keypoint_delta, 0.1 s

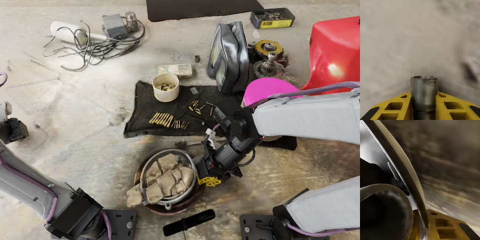R 47 514 188, -59 74 -33, 80 60 -10, 5. L -543 536 353, -22 87 44, 90 0 44, 20. Camera 548, -2 80 60, 100 2 0

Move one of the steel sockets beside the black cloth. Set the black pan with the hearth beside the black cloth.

R491509509484480503472479505 L500500500482499491517500509
